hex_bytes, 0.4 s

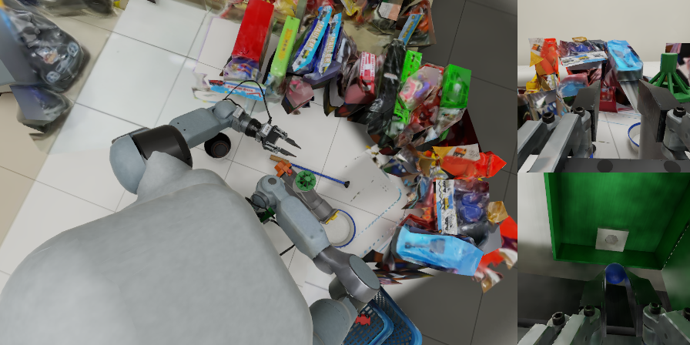R -47 1126 0, -29 91 -30, 71 0 -70, 17. L 129 905 225, 85 -12 -51, -51 0 -86, 33. Camera 1191, 0 99 16, 100 0 0

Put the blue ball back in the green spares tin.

84C7FB8C6800800800E48800800800800800800AB3
